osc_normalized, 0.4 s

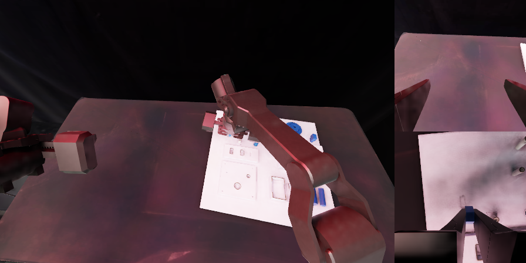R 518 -107 50, 36 -10 -93, -26 -97 0, 6. L 348 246 273, 75 -1 -66, -1 -100 1, 86. Camera 185 -16 545, 56 4 -83, 3 -100 -3

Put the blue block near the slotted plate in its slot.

[-0.022, 0.009, 0.008, -0.002, 0.000, 0.010, 1.00, 0.000, 0.000, 0.000, 0.000, 0.000, 0.000, -1.00]
